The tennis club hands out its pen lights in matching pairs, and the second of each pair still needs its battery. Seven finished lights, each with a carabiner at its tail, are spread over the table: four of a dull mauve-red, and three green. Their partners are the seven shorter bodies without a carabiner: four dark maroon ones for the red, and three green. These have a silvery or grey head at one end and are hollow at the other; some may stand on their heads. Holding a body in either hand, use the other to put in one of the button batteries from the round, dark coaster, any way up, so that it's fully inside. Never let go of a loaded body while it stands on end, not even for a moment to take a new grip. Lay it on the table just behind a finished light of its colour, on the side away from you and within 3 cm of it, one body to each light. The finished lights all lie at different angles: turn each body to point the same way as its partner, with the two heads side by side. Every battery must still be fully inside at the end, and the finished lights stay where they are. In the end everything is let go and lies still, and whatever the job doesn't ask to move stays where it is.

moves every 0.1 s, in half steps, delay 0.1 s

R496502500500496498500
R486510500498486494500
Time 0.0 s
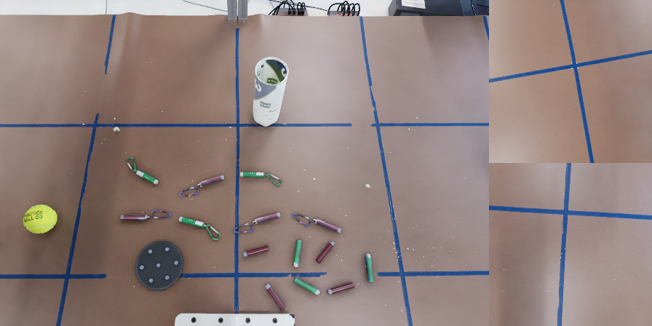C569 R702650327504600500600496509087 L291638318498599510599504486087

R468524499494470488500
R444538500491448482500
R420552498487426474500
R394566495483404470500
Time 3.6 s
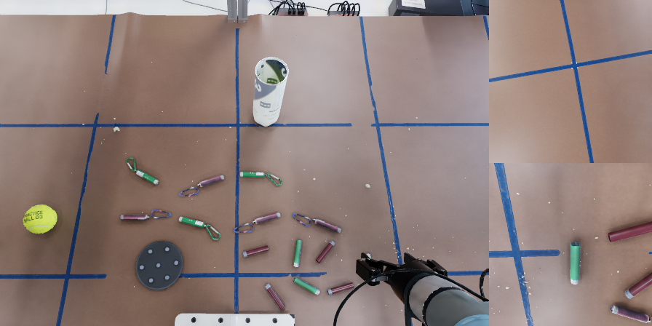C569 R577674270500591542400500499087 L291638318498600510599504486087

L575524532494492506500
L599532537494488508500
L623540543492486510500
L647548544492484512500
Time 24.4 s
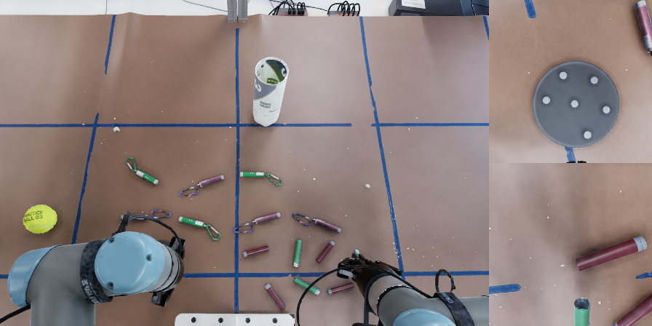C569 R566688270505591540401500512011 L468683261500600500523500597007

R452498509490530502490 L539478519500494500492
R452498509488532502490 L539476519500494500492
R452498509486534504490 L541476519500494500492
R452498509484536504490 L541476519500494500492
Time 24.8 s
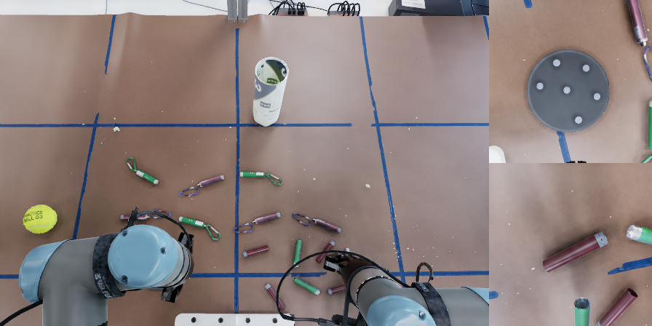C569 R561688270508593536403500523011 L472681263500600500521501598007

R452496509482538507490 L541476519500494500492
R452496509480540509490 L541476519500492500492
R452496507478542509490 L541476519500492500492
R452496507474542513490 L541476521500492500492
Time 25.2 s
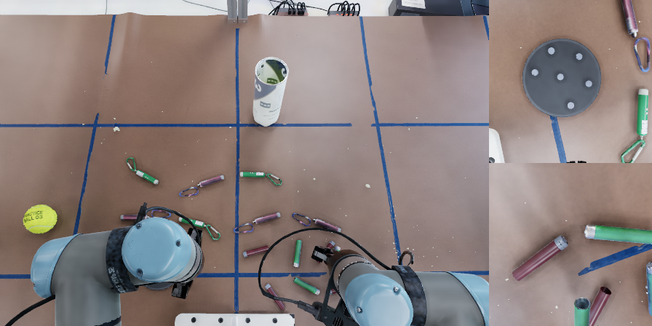C569 R555688272511596527408499540011 L477678265500600499518501598007

R452496507472544515490 L541476521500492500492
R452496507470544517490 L539476521502492500492
R450496507471544519490 L539476519502492500492
R448494507469544523490 L539476519500492500492
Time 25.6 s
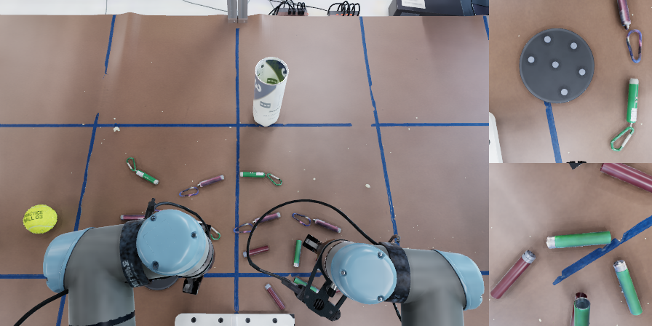C569 R550688272509598515416500554011 L482675267500600500515501599007

R448494507467546527490 L539476519500492500492
R448492507467546531490 L539476519500492500492
R448492507467546533490 L541476519500492500492
R448492507467546537490 L541476519500492500492
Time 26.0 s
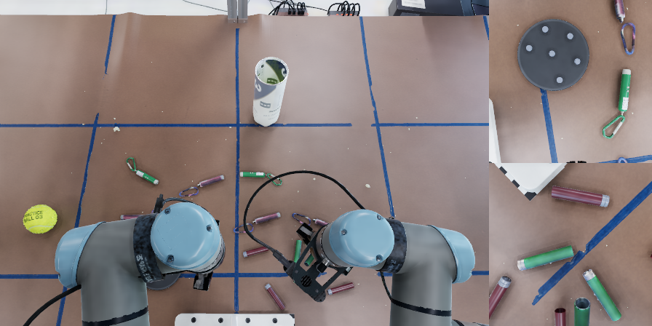C569 R544687273500600501427500569012 L486673269500600500512500599007

R450490507467544539490 L541476519500492500492
R450490509467544543490 L539474519500492500492
R454490509469542543490 L539474519500492500492
R454490509471540545490 L539474519500492500492
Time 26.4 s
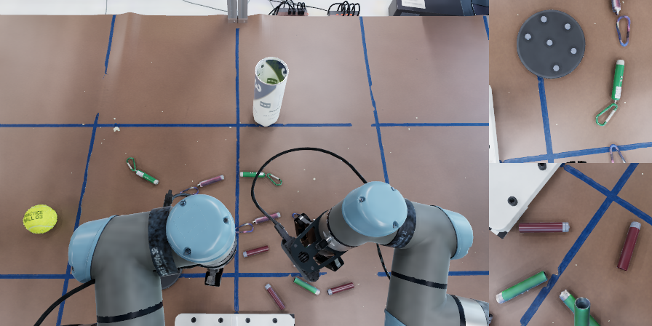C569 R537686274483598489442499581012 L491670270500600500509500600007

R454490509473540547490 L539474519500492500492
R454488509475540549490 L539474519500492500492
R454488509475538551490 L539474519500492500492
R454486507477538553490 L539472519500492500492
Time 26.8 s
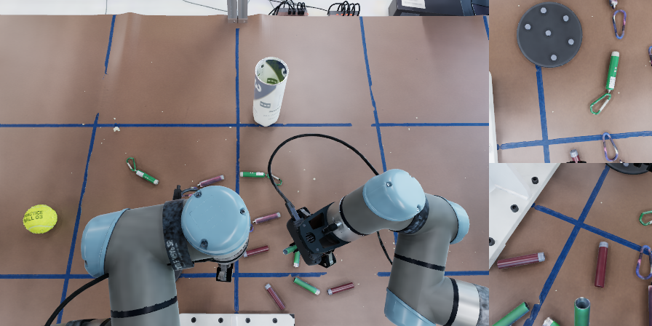C569 R530685275459589482459499591012 L496667272500600499505501600007

R454486509479536553490 L539472519500494500492
R454484509481536553490 L539472519500494500492
R454484509483534552490 L538472517500494500492
R454482509487532552490 L538472517500494500492
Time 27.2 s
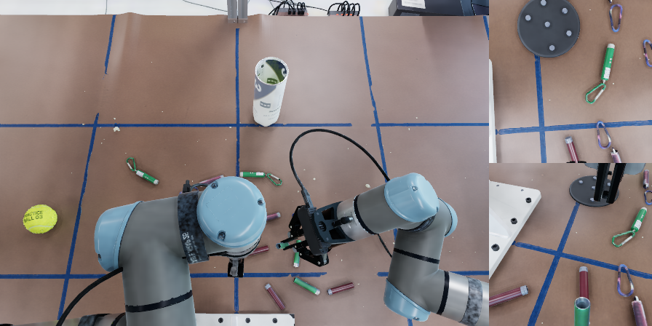C569 R526684276440578483472499596012 L500664274500600499503501600007

R454480505489530550490 L536472517
R464484505491522538490 L528478515
R466484505493520534490 L526478513502496500492
R468484505495518530490 L524478513
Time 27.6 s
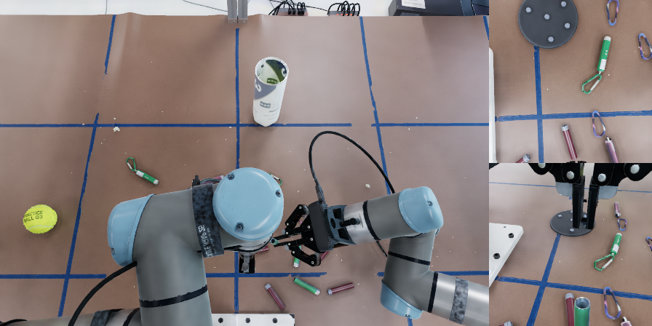C569 R520681277423562489485499599012 L505661276500600499501501600007

R470486505497516526490 L522480511
R468482505497516526490 L526476513500496500492
R464478505497516528490 L528474515
R464472505497514526490 L530470515
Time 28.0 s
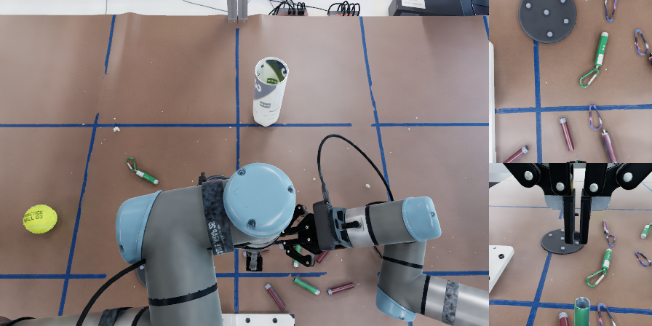C569 R516679278416553494492499600012 L508659277500600500500500600007

R462468505499514524490 L532468515
R468464505499510520490 L532464513
R474460503498508516490 L530462511
R482468503498506510490 L522468509
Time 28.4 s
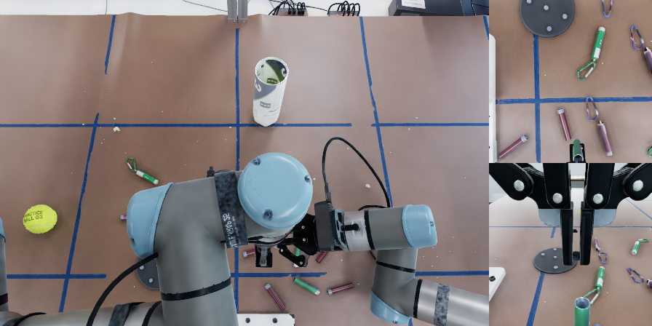C569 R513676279411546498497499600012 L511656278500600499499501600007

R488478500500504506490 L514478508
R492484500 L508486506
R494490498 L504492504
R496494498 L502494504
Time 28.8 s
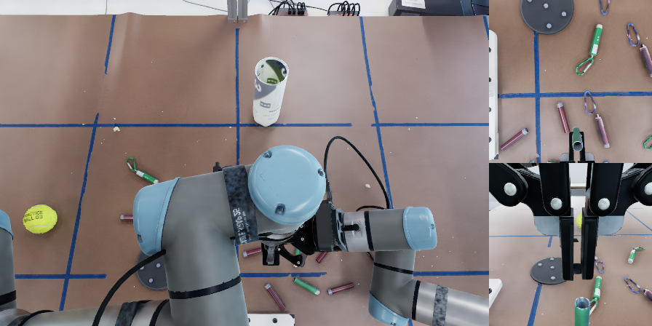C569 R511673279410543499499500600012 L514653278500600499499501600007

R498496498 L500496504
L500496504
hold
hold
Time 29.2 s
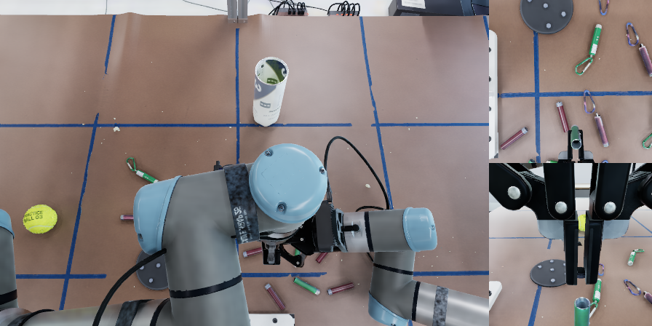C569 R511672279409542500499499600012 L514652279500600499499501600007

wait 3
L496508500
L492512500
L488516500
L486520500
L486520500
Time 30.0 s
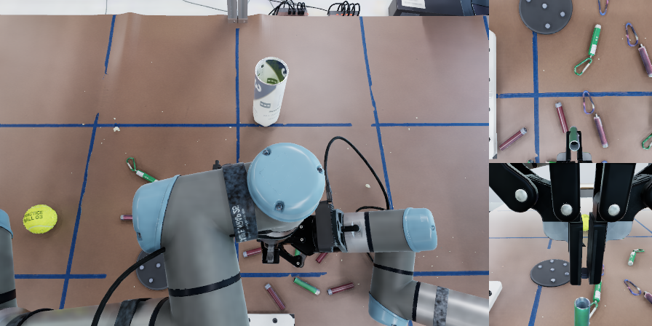C569 R511672279409542500499499600012 L513653279500600500499500600007

L488520500
L490518500
L492516500
L494516500
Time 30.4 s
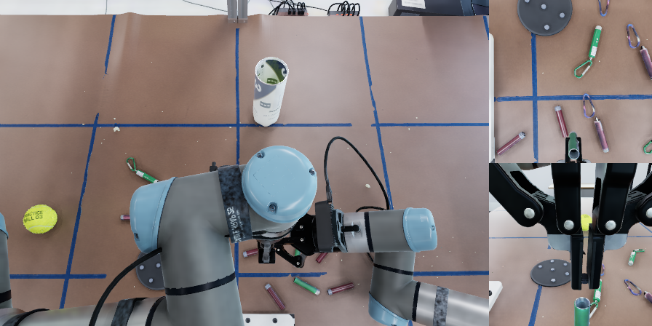C569 R511673279409542499499499600012 L512655279500600500499500600007

L494516500
L494516500
L496516500
L496514500
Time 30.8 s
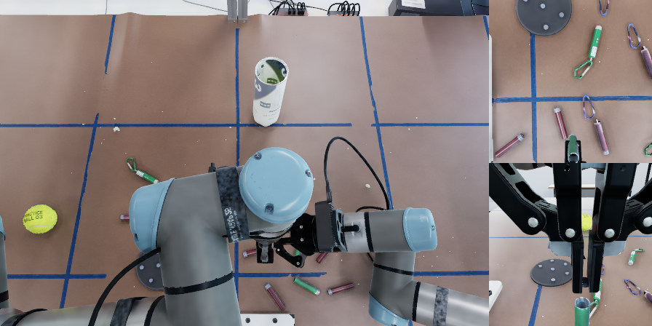C569 R511673279409542499499499600012 L511657279500600500499500600007

L496512500
L496512498
L496512498
L498512498
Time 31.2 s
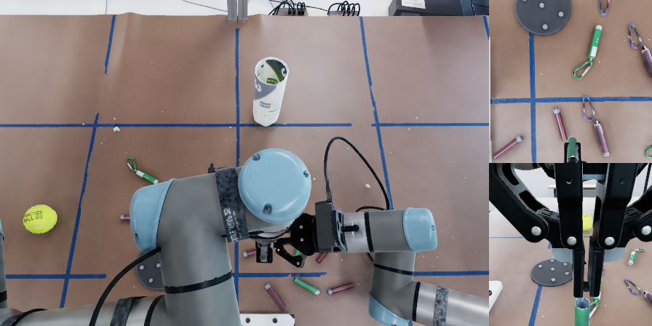C569 R511673279409542499499499600012 L511658280500600500499500600007

L498512498
L498512498
L498512498
L498512498
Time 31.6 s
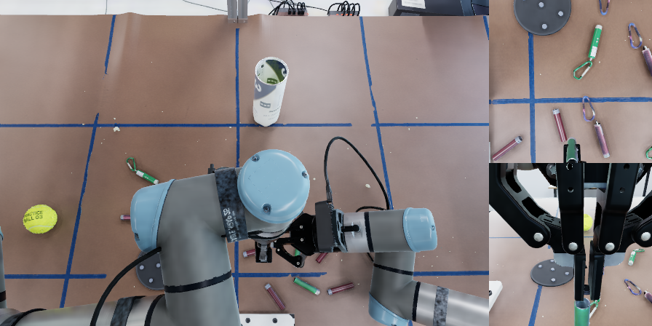C569 R511673279409542499499499600012 L511659280500600500499500600007

L498512498
L498512496
L498510496
L498510496
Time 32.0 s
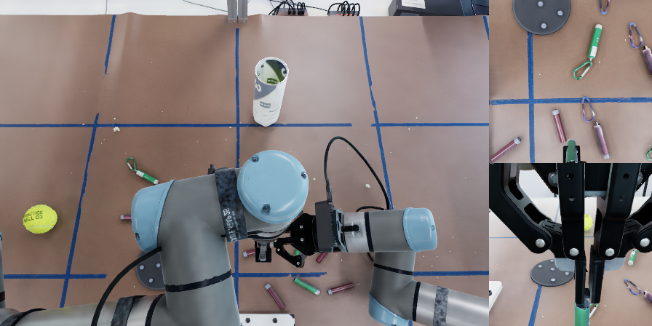C569 R511673279409542500499499600012 L511660280500600500499500600007

L500508496
L500506496
L500506496
L500504496
L500504496
L498502498
L498502498
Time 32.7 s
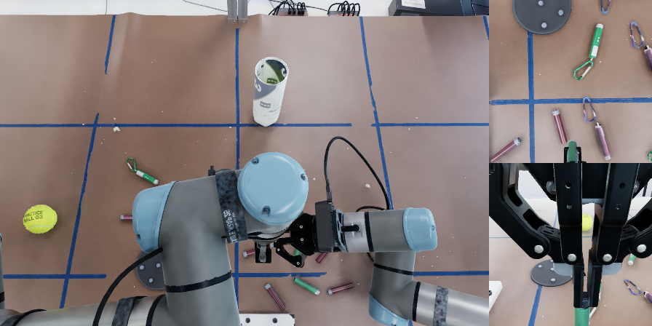C569 R511673279409542500499499600012 L511660279500600500499500600007

hold
hold
hold
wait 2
L502498500500498500515
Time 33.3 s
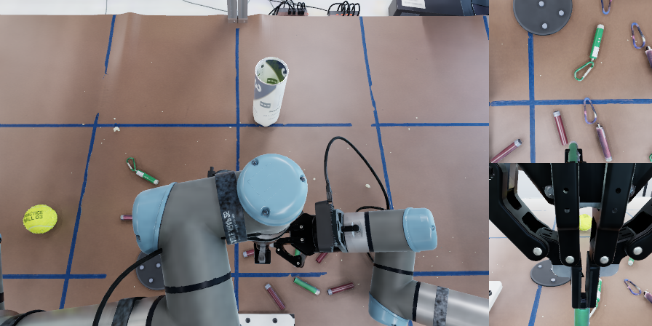C569 R511673279409542500499499600012 L511661279500600499499501600007

L502498500500498500515
L502486500500498500515
L502476500500500500515
L502464500500500500510
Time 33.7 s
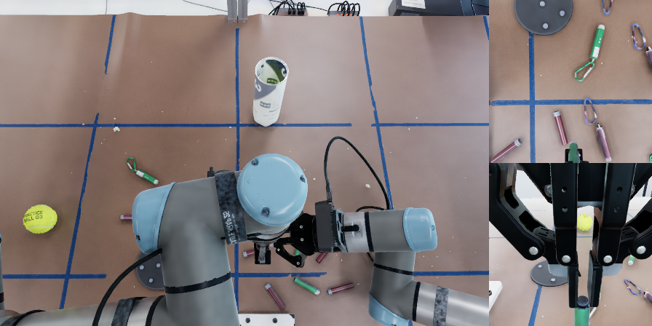C569 R511673279409542500499499600012 L511660279499600499498501600023

L502456502
L500464502
L500472504
L500484504
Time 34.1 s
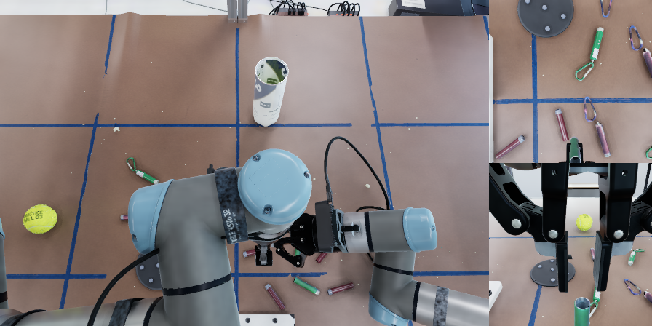C569 R511673279409542500499499600012 L511656279499600499498501600022

L500490504
L500494504
L500496502
hold
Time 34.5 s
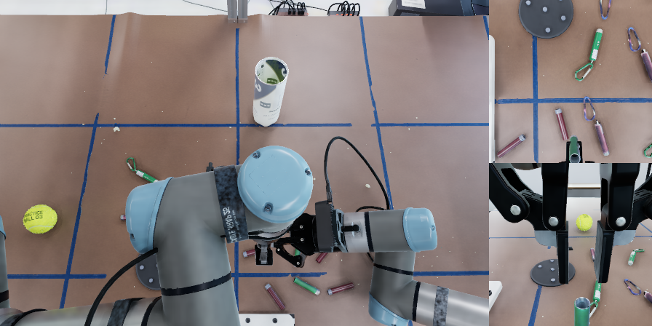C569 R511673279409542500499499600012 L511655279499600499498501600022

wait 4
L492510496
L470534489
L433568474
L391606455
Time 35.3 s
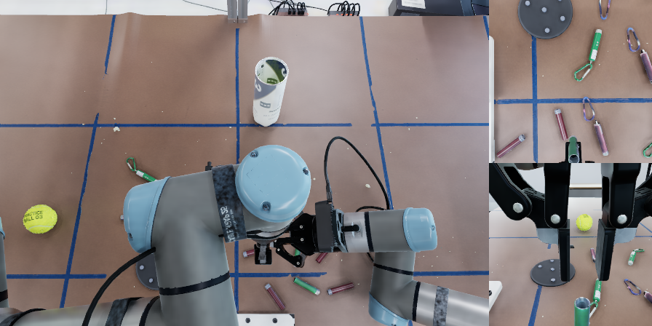C569 R511673279409542500499499600012 L509656279500600500498500600022

L348634434
L312646419
L344614432
L326608425
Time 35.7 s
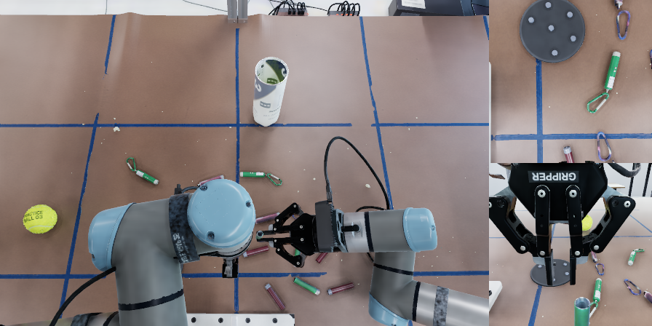C569 R511673279409542500499499600012 L494670273500600500498500600022

L316596421
L302586418
L302572418
L324552427
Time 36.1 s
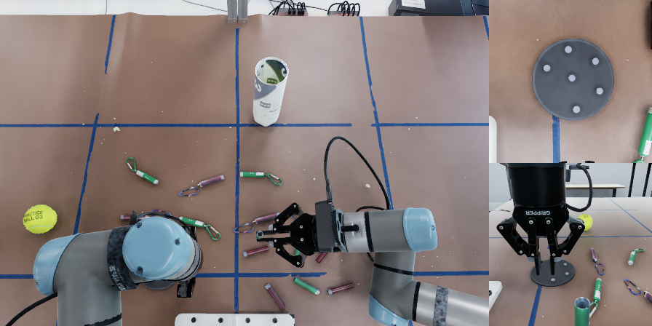C569 R511673279409542500499499600012 L472682264500600500498500600022

L364534444
L411520460
L447512475
L472506487
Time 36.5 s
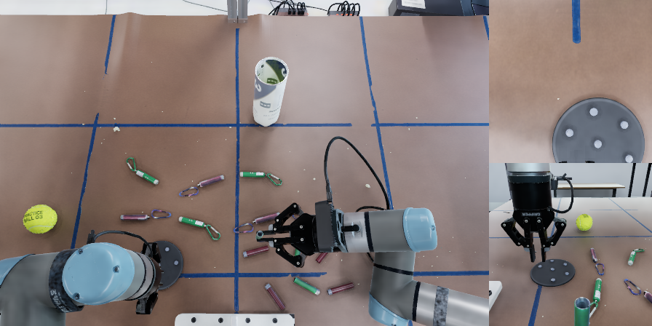C569 R511673279409542500499499600012 L455687257500600500498500600022

L486504492
L494502494
L496502496
L498502496
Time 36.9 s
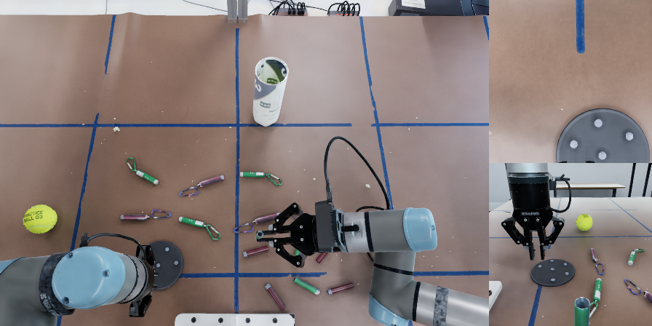C569 R511673279409542500499499600012 L452687256500600500498500600022

hold
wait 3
R496502502498500498490
R484508506490504496490
R464516515480512491490
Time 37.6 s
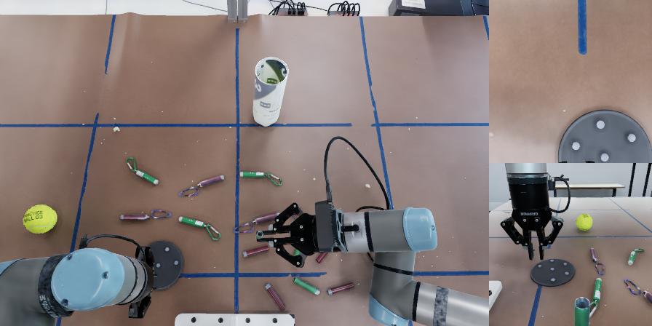C569 R511673279410543499499500600012 L452688256500600499498501600022

R443526524470520483490
R421536534457530475490
R403542543447540469490
R389546549439550464490
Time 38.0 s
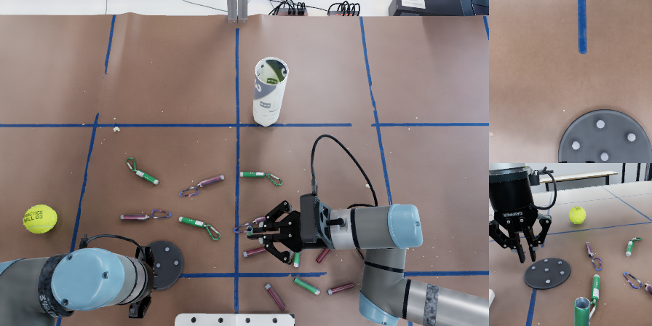C569 R503676282413550501509514599011 L452688256500600499498501600022

R381546551433558460490
R379542553431566458490
R381536553429574456490
R385528551431580456490
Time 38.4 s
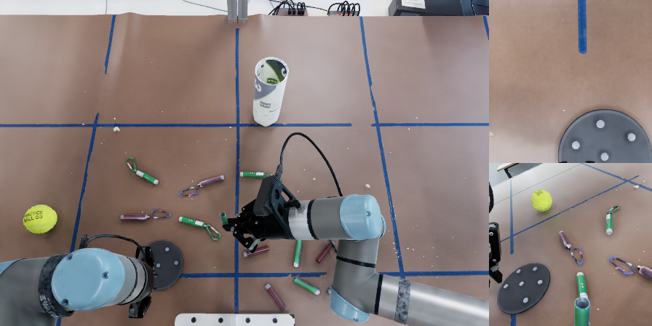C569 R491681287422562504532534588011 L452688256500600499498501600022

R395520549433584456490
R407510545439584458490
R419502538445584460490
R433494534451580463490
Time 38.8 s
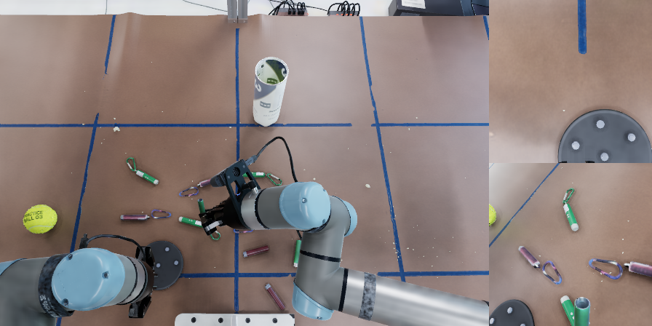C569 R476685294440579509569546556011 L452688256500600499498501600022

R445488528459574467490
R459484523467566471490
R468484517473554477490
R478486513482540483490
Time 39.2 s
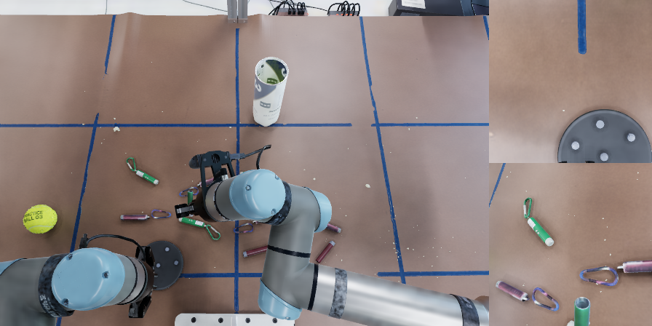C569 R471684296453587510586543528011 L452688256500600499498501600022

R486488508488526488490
R492492506494514494490
R496494504498508496490
R498496504
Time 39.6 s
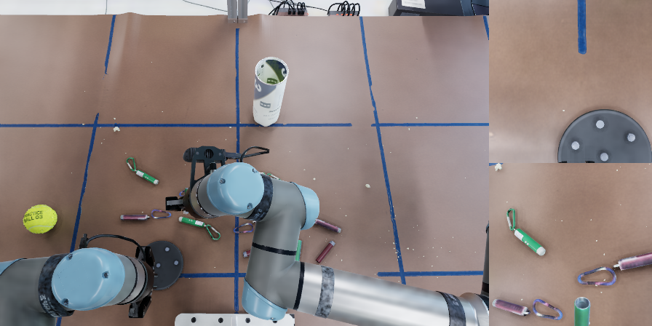C569 R469683297459591510591539513011 L452688256500600499498501600022

R498498502
R498498502482540505490
R498498500464580511490
R500500500446616516490
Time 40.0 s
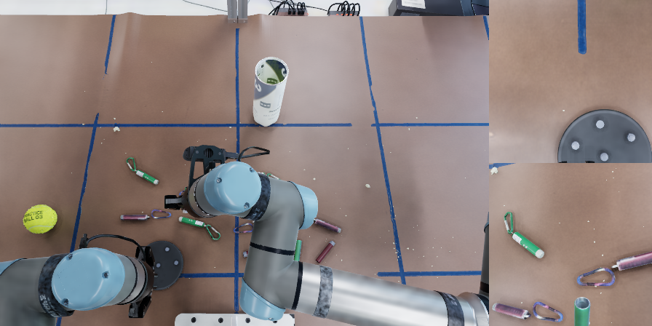C569 R469682298460591511592540503011 L452688256500600499498501600022

R500500500436642518490
R500500500431654520490
R502502500429660520490
R502502500427664520490
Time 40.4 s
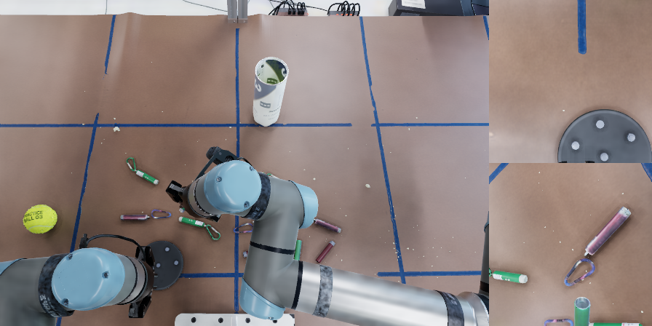C569 R468682298460591511572539442011 L452688256500600499498501600022

R502502500425666520490
R502502500423668520490
R502502500423670520490
R504504500438634516490
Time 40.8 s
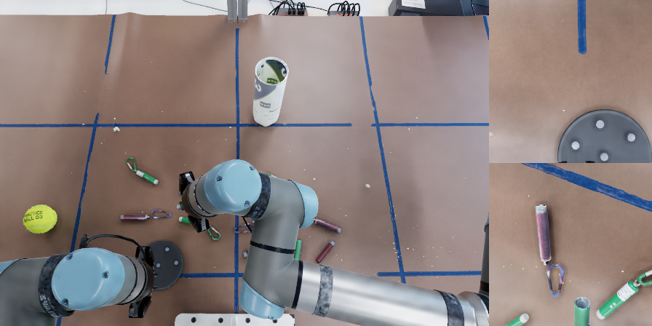C569 R468682297459591511525522406011 L452688256500600499498501600022

R504504500456596511490
R504504500472560507490
R504504500486532504490
R504504500492514502490
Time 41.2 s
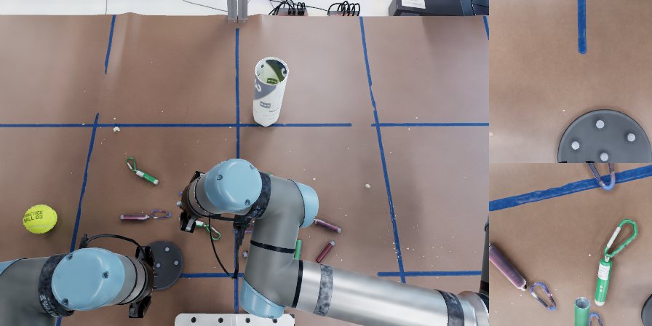C569 R468682297459591511479502402011 L452688256500600499498501600022

R504504500496506502490
R502504498
R502504500
R502504500
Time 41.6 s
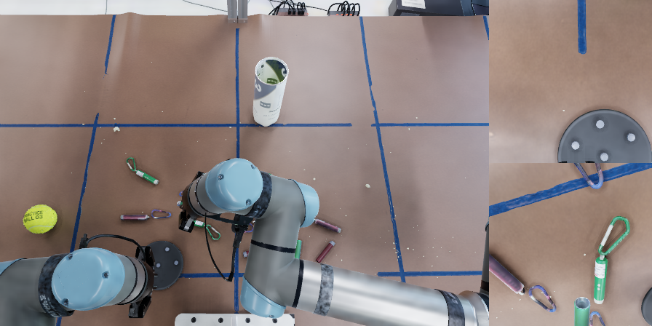C569 R468682297459591510475500403011 L452688256500600499498501600022

R502504500
hold
hold
hold
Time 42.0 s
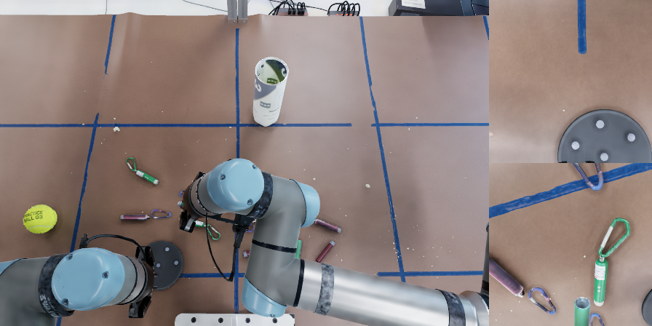C569 R469682297459591510475499403011 L452688256500600499498501600022

hold
hold
R500508500
R500518502
R500528502
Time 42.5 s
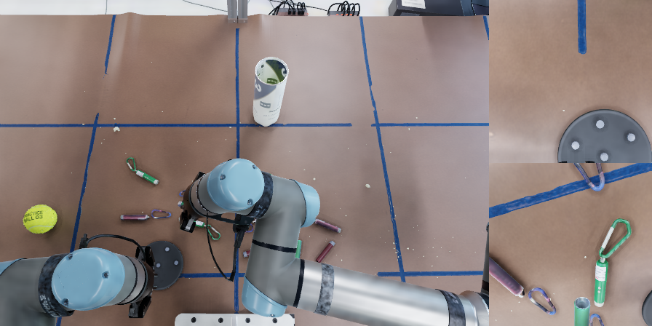C569 R469683297459591510475499403011 L452688256500600499498501600022

R500534502
R498538502
R498540500500498500490
R496540498
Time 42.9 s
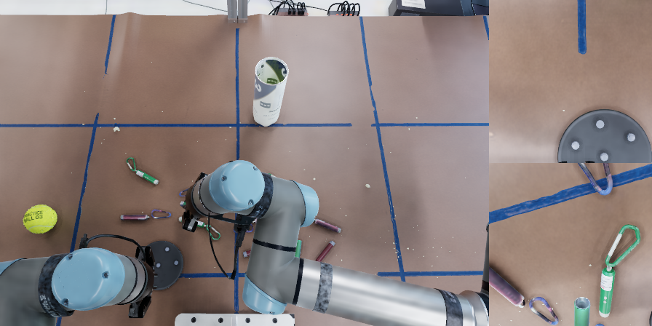C569 R469687298459591510475500403011 L452688256500600499498501600022

R496540498
R496534498
R496528498
R496524498
